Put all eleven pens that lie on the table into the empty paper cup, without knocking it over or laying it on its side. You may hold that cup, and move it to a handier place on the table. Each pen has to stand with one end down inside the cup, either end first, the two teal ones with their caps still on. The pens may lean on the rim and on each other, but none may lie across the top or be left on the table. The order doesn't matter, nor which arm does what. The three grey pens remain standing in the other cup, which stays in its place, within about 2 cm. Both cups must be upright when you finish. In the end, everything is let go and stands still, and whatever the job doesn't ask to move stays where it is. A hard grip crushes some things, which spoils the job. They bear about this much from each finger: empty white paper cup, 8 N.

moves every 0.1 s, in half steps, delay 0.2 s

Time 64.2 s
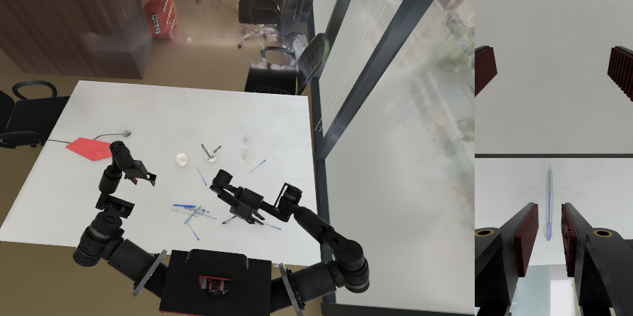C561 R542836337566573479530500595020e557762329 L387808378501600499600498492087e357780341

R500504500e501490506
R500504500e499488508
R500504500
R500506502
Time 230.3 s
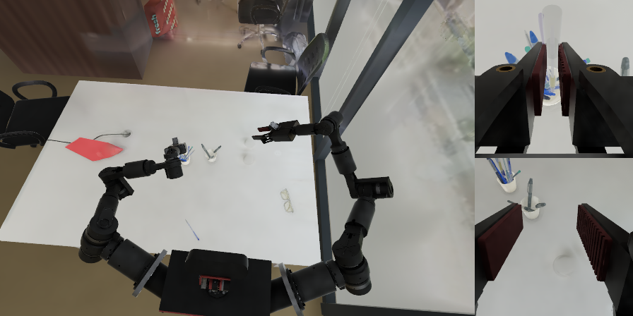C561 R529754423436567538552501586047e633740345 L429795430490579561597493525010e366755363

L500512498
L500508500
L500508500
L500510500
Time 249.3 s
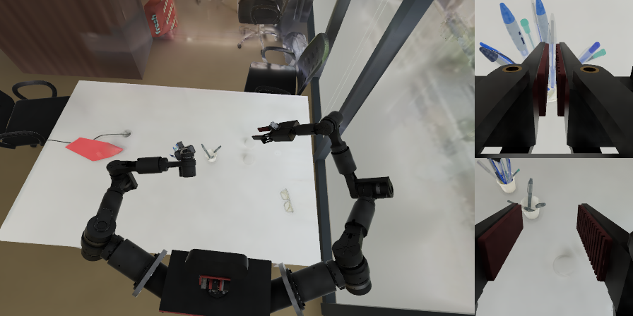C561 R529754423436567538552501586047e633740345 L429807430475581554587495549006e376748368

hold
hold
hold
hold
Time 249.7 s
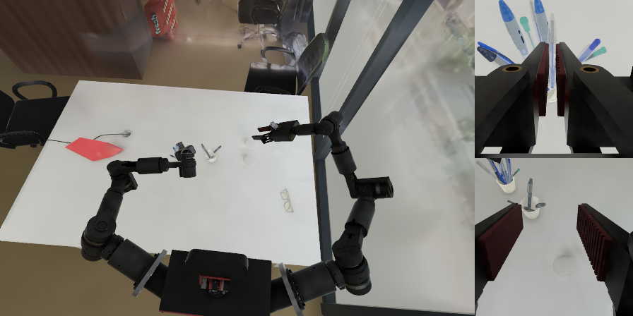C561 R529754423436567538552501586047e633740345 L429808430475581554587495549006e376748368

L498500502
hold
L496500504
L496502504
L496502504
L496500504
L496500504
L496502504
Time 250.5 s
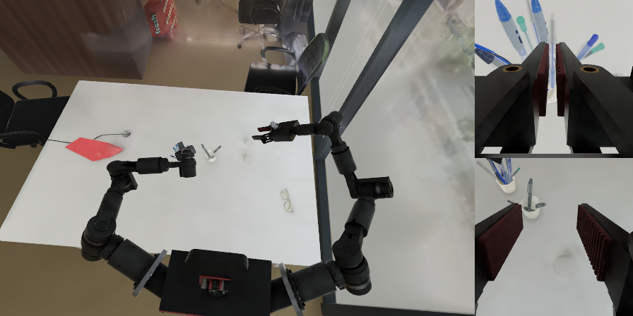C561 R529754423436567538552501586047e633740345 L430808430475581553587495549006e376749368

L496502504
L496500504
L496500504
L496502502
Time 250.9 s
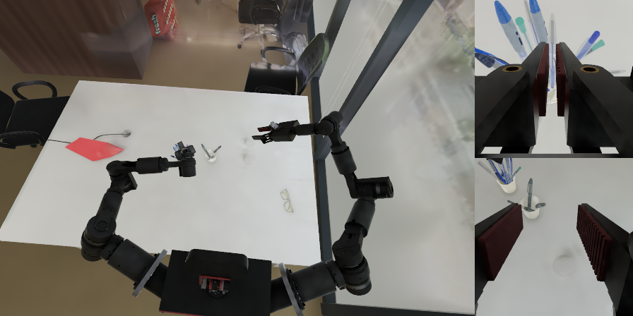C561 R529754423436567538552501586047e633740345 L429809431475581553587494549006e375749368

L498504502
L498504502
L500504500
L500504500
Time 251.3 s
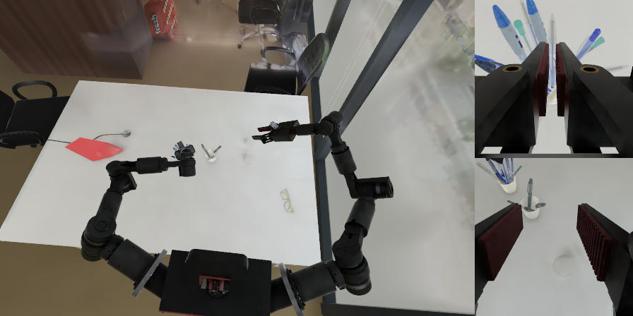C561 R529754423436567538552501586047e633740345 L429809431475581553587494549006e375749368

L500506500
L500506500
hold
L498504502
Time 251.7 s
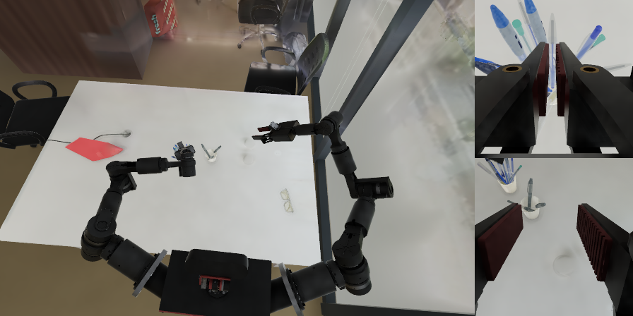C561 R529754423436567538552501586047e633740345 L429810431475581553587495549006e375749368

L498504502
L500504500
L500504500
L500506500
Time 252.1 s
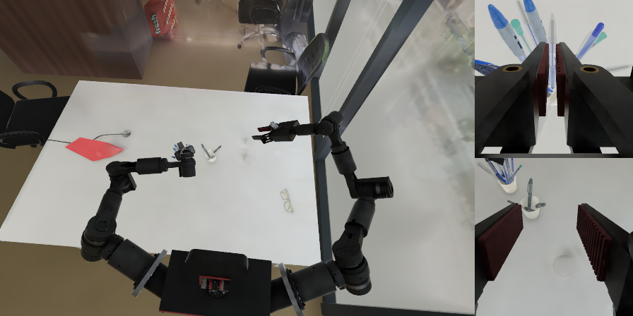C561 R529754423436567538552501586047e633740345 L428811432475581553587495549006e375749368

L498506500
L498504500
L500504500
hold
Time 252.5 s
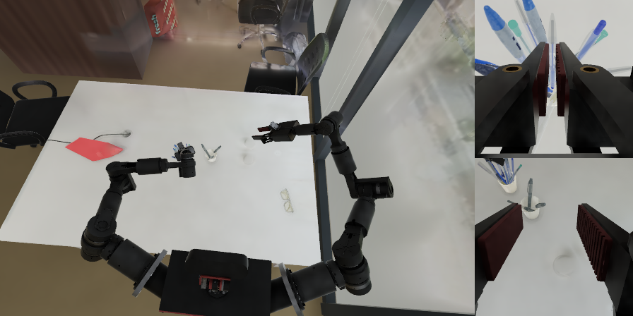C561 R529754423436567538552501586047e633740345 L428811432475581554587495549006e374750368

hold
hold
hold
L504500496507500505500
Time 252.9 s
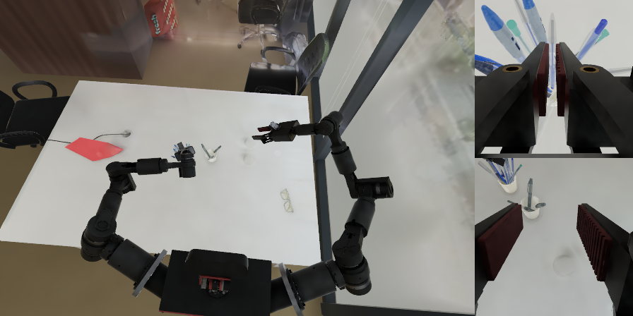C561 R529754423436567538552501586047e633740345 L428812432475581554587495549006e375750367

L509500491511500511500
L511502489511500513500
L513500489511500513500
L515500488511502513500
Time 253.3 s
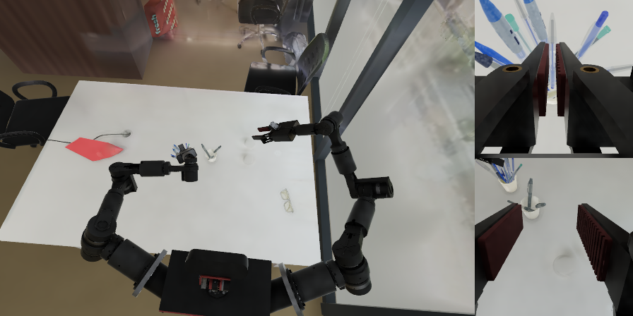C561 R529754423436567538552501586047e633740345 L428813431470576557587497549006e378751367

L515500488511502511500
L515500488511500511500
L515502488513500513500
L515502488513502513500
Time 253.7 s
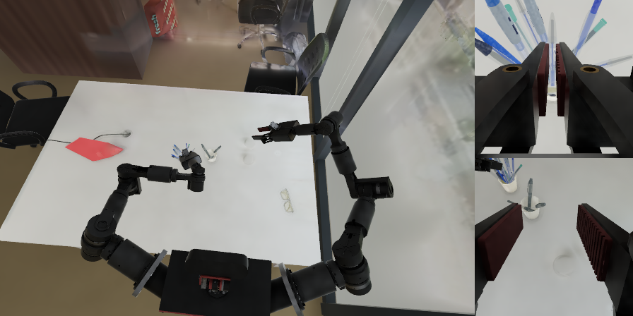C561 R529754423436567538552501586047e633740345 L431813428464568563587500549006e385753367

L515500486511502513500
L509500493507500507514
L504500498502500502511
L500500500500500500508
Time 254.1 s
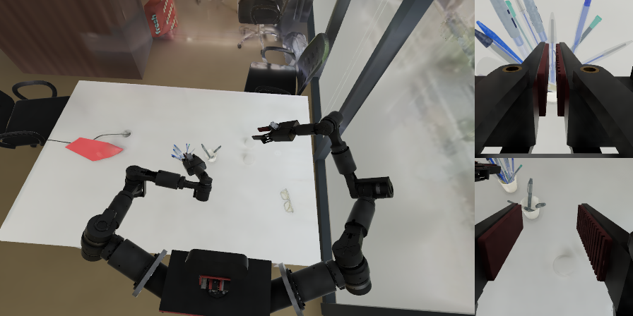C561 R529754423436567538552501586047e633740345 L433813426459559569587504549007e392756366

hold
hold
hold
L503482494
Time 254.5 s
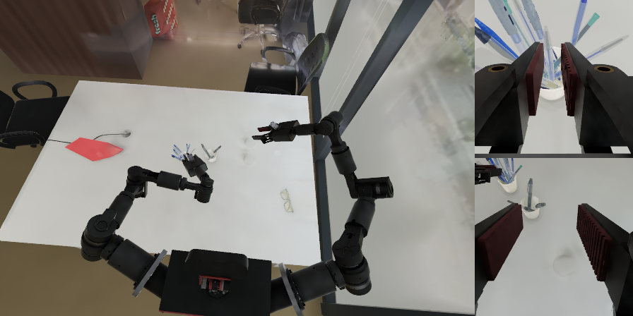C561 R529754423436567538552501586047e633740345 L434813425459559570587504548015e393756366

L509464489
L514446484
L516434480
L510420481495500492534
L500410482489500487534
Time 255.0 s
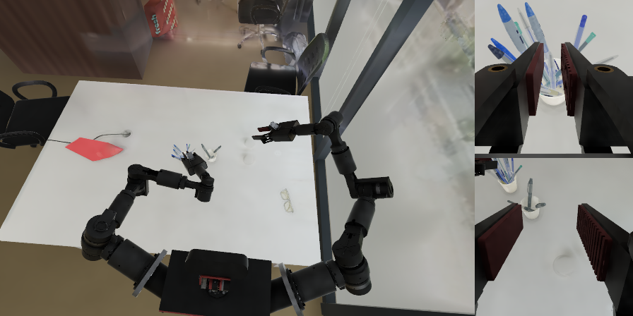C561 R529754423436567538552501586047e633740345 L435804424458558570587504550015e394753367

L498406484489500487525
L497406486489500487507
L499446492493500491500
L500484500
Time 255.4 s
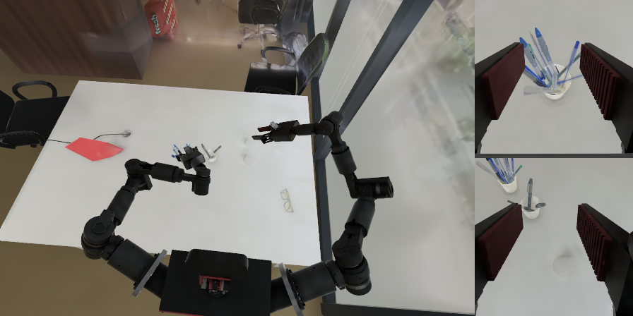C561 R529754423436567538552501586047e633740345 L436786419463566565587501549048e394747370

hold
hold
hold
hold
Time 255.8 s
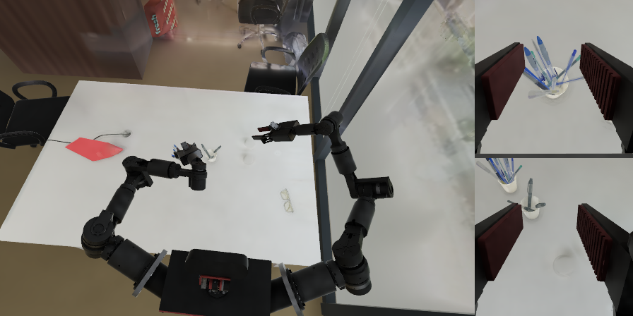C561 R529754423436567538552501586047e633740345 L436780419465568564587499549048e394743371

hold
hold
hold
hold
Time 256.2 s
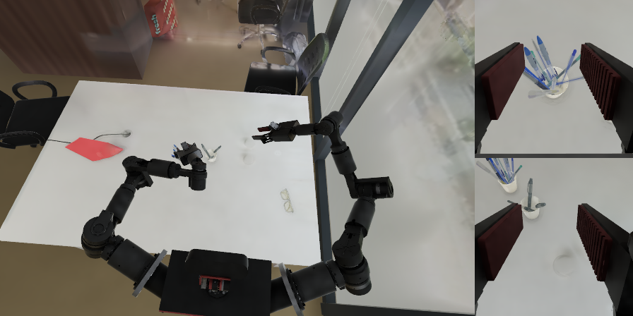C561 R529754423436567538552501586047e633740345 L436781419465568564587499549048e394743371

hold
hold
hold
hold
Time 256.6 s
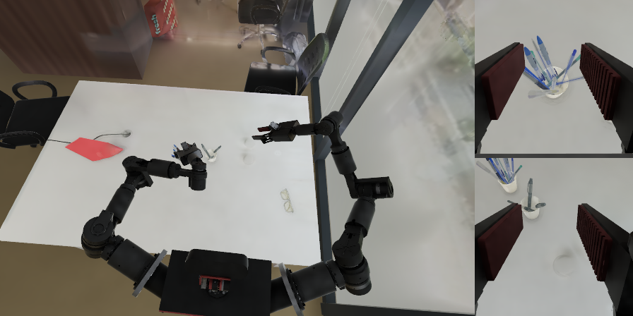C561 R529754423436567538552501586047e633740345 L436781419465568564587499549048e394743371

hold
hold
hold
hold
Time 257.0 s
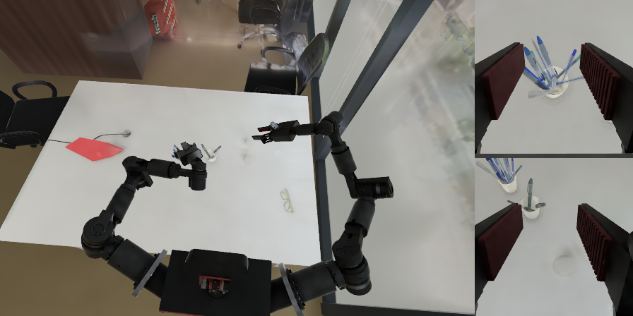C561 R529754423436567538552501586047e633740345 L436781419465568564587499549048e394743371

done
